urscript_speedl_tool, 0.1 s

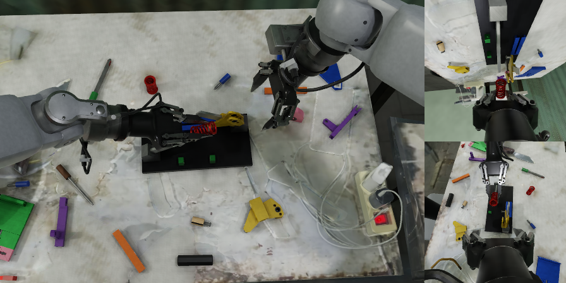R 91 806 373, -36 93 -9, -19 2 98, 88. L -12 844 347, 87 47 13, -9 -10 99, 26. Camera 996, 0 94 35, 100 0 0

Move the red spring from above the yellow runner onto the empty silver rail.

speedl(in_tool([0.000, 0.000, 0.000, 0.00, 0.00, 0.00]), a=5) # right
rq_move(2) # right
speedl(in_tool([0.062, -0.008, 0.011, 0.08, -0.14, -0.20]), a=5) # left
rq_move(255) # left
